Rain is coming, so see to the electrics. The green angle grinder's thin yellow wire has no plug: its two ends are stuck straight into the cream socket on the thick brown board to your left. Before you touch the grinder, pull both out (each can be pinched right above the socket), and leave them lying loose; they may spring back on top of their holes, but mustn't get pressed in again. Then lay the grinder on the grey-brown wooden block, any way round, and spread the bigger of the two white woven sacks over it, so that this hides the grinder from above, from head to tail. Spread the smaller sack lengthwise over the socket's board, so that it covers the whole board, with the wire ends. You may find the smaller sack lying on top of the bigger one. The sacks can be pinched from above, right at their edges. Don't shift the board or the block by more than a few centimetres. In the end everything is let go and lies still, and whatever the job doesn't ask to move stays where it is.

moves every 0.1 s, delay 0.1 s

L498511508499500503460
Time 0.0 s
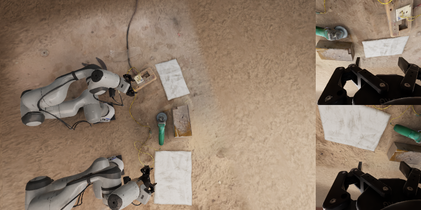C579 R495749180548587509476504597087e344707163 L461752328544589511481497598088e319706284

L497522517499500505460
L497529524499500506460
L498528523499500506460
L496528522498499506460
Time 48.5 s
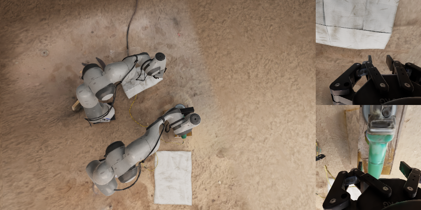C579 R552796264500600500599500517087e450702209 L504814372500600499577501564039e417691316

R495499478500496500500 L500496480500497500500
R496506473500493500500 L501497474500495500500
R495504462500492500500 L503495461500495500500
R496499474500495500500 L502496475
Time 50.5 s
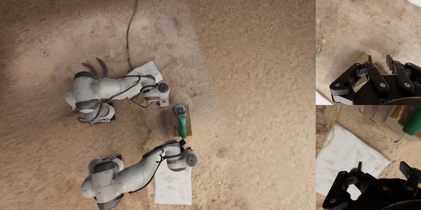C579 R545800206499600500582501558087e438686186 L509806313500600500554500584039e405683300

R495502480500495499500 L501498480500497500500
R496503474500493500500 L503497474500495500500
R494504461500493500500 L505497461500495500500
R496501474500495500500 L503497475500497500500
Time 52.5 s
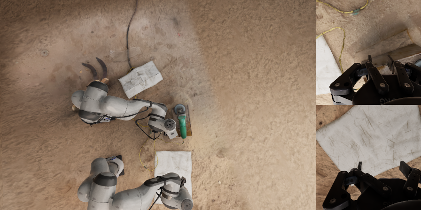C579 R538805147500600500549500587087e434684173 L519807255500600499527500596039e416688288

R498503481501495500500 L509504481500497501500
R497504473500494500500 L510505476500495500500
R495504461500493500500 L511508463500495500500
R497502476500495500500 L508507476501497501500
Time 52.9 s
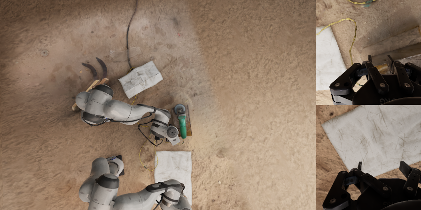C579 R536806136500600500541500591087e436685171 L522809244500600499521501598039e421691285

R499504481501495500500 L510504481500497501500
R498508475500493500500 L511504476500495500500
R496510463500492500500 L511508463500495500500
R497507477500495500500 L507507475
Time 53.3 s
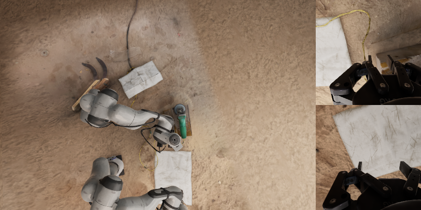C579 R535808124500600500532500595087e439686169 L526811233500600499515500599039e426696281

R499510483501495500500 L509505480500497501500
R498516478500493500500 L511505477500495501500
R497522467500492500500 L512510464500495501500
R499514480500495500500 L508508475500497500500
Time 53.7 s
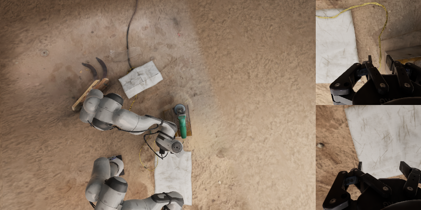C579 R533813114500600500523501597087e444688167 L529814222500600500510500600039e431701276

R501515487501495500500 L509511484500497500500
R499520484500493500500 L509516482500496500500
R496530474500493500500 L510524471500496501500
R499520483500495499500 L507517480
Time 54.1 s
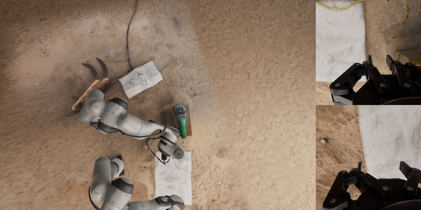C579 R532821106499600500514501599087e449692165 L532820213500600499505501600039e436708271

R501516490501495499500 L506516491
R500518489501495500500 L505520495
R498524484500495500500 L504527490
R500520487500496500500e510511488 L505523490
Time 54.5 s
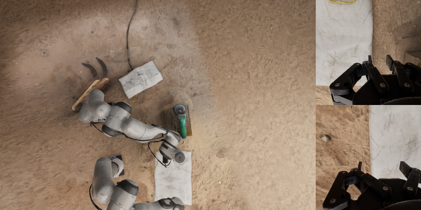C579 R531830100499600500506500600087e455697161 L534829208499600500504500600039e440715267

R501510495500497499500 L504510495
R500508496 L502508497
R500510498 L501511498
R501511501 L502511498
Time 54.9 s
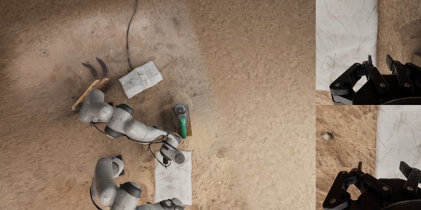C579 R531835097500600500503500600087e458700158 L534834205499600500504500600039e442720265

R501508499 L503508498
R500506498 L502506498
R500507499 L502508498
R501508500 L502509498
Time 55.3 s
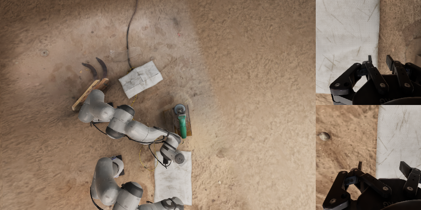C579 R531838097500600500503500600087e459701158 L534837205499600500504500600039e443722264

R501506499 L502506499
R501503499 L501502499
hold
hold
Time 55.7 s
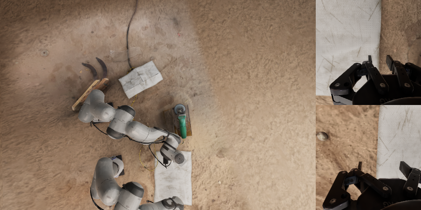C579 R531840097500600500503500600087e460702157 L535839204499600500503500600039e444723264

hold
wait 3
R499503500500501500460 L501503500
R498506500500501500460 L501506499
R498506499500501500460 L501506499
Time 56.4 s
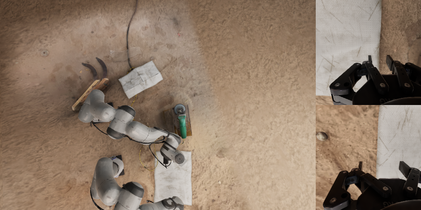C579 R531841097500600500503500600080e461703157 L535840204499600500503500600039e444724264

R498505500500500500462 L501505499
R498505500500500500472 L501505500
R499505500500500500481 L500505500
R499506499500501500491 L501506499500501499500
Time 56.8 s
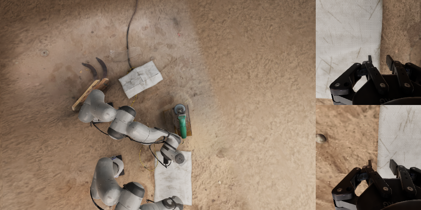C579 R531843097500600500504500600042e461704157 L535842204499600500503500600039e445725263

R499505499 L501506499
R499504499 L501505500
R500505500 L501506500
R500506501 L501505500
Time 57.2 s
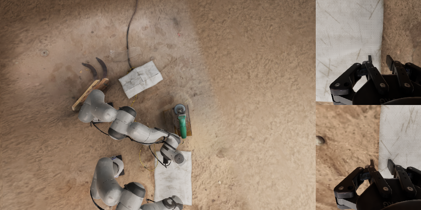C579 R530845097500600500505500600037e462705156 L535845204500600500504500600039e445726263

R500505500 L500505499
R500506500 L501505500
R500500500 L500500500
R500500500
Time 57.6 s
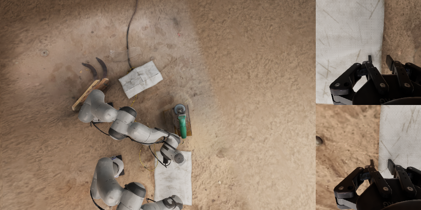C579 R530847097500600500505500600037e463705156 L535846204500600500504500600039e445727263

hold
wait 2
R500500500500500500462 L500500500500500500462
R500500500500500500462 L500501501500500500462
R499500500500500500464 L500501501500500500465
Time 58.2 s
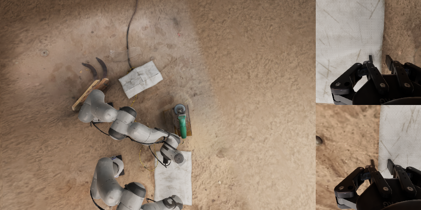C579 R530847097500600500505500600031e463705156 L535846204500600500504500600031e445727263

R499500498500500500474 L499501501500500501475
R498501498500500500483 L499501502500500501485
R498501498500500500491 L499501499500500500492
R498501498500500500491 L499501499500500500492
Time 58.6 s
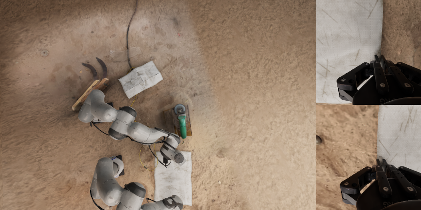C579 R530846097500600501504499600009e463705156 L535846204500600500504500600009e445727263

R499501498499500500491 L500501500500500500492
hold
hold
hold
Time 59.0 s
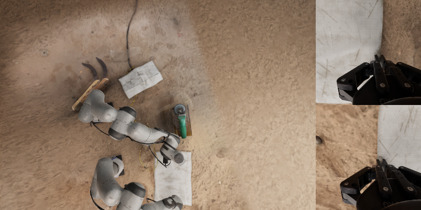C579 R530846097500600500504500600009e462705156 L535846204500600500504500600009e445727263

hold
R500486500 L500487496
R500472501 L500473493
R501458506 L499458493
R501454510 L499454495
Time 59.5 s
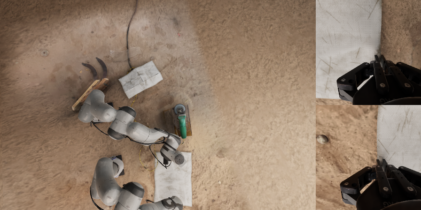C579 R530840097500600499504501600009e459702157 L535840203500600500504500600009e444725263

R502452514 L499452503
R503448517 L500449510
R503445523 L499445517
R504447526500499501491 L499447520500499500492
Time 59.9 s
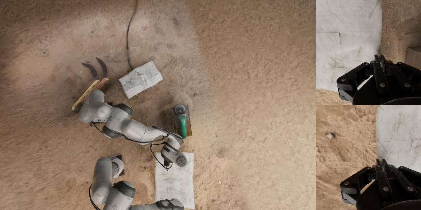C579 R532819102500600500504500600009e449692162 L536819205500600500504500600009e440715266

R505451530 L499452524
R506453532500499501491 L500454528
R507456537 L501456534499499501492
R508458539500499500491 L501458537
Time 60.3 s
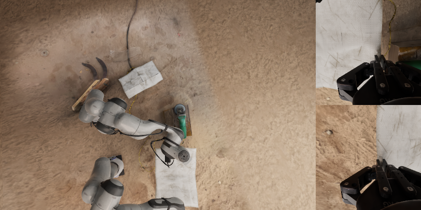C579 R534799114500600500502500600009e437686166 L537799217500600501502499600009e434705273

R509464544 L502464540499499500492
R509467546500499500491 L501467542
R508477542500498500491 L500478539500499500492
R507485536 L500486533
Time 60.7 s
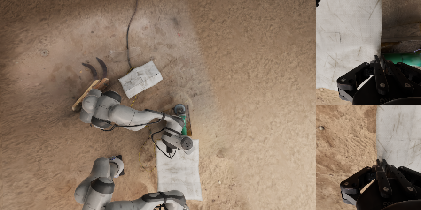C579 R538785132500600500500500600009e429682168 L539785235500600500500500600009e429698280

R506491532 L501491528
R504492522 L501493518499500500492
R505491524500499500491 L500492521
R505492528 L500493525500499500492
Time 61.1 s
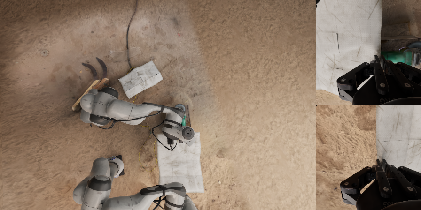C579 R541782144500600500499500600009e428682170 L540782247500600500499500600009e427695284

R507492538500499500491 L501492534
R504494526 L500492521
R504494521500499500491 L499494518499500500492
R506493527 L501495523
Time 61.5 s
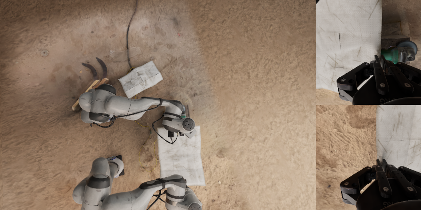C579 R543780155500600499497501600009e428682172 L541779258500600501497499600009e425694287

R508492539 L502493536499499500492
R505495526 L500494522
R505497521500499500491 L499495518
R506496527 L501496523500499500492
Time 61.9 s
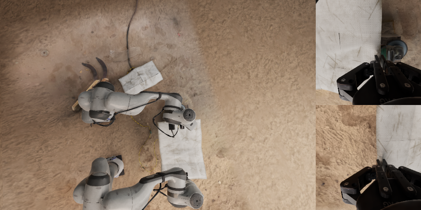C579 R546778167500600499496501600009e429682174 L542778269500600500496500600009e424693290

R509495539501498500491 L503495536
R506496526 L501495522
R505497521 L500496517
R506496528 L501496524500499500492
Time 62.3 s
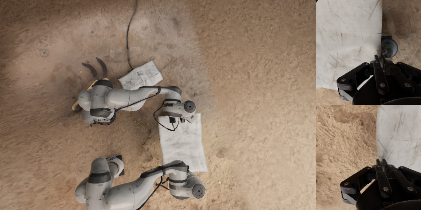C579 R548777178500600500494500600009e431683176 L543777281500600500494500600009e424692293

R508496540500499500491 L502496537
R506498526 L502496522
R505499521 L502497517
R506499527500499500491 L502499523500499500492
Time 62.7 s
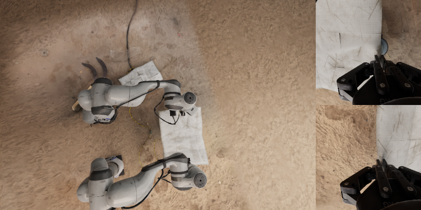C579 R551777190500600500493500600009e434684179 L544777292500600500493500600009e424692296

R508499540 L503500536
R506500526 L503499522
R506501520 L503502517
R506503525500499500491 L503505523500499500492
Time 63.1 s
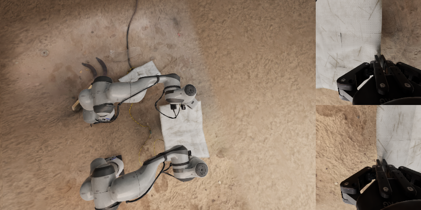C579 R553778201500600500491500600009e438686183 L545777304500600500491500600009e425693298

R508506539 L503506535
R506505526 L504503521
R506506519 L503506516
R506510523501499500491 L503511520500500500492
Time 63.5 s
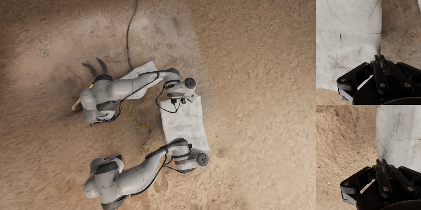C579 R556781213499600499490501600009e442688186 L545780315500600500490500599009e427695301

R507516534 L504516531
R506525524 L504523519
R504528511 L503529506500500499492
R502522504 L501525500
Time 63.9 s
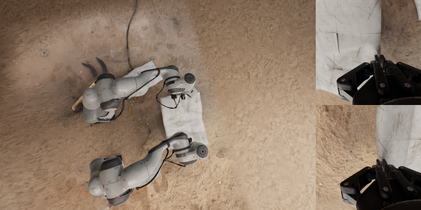C579 R558790222499600499489500599009e447692190 L546789324499600500489500599009e430698304

R500521505 L501521501
R499519505 L501517501
R499521504 L502520500
R500517504 L502517500
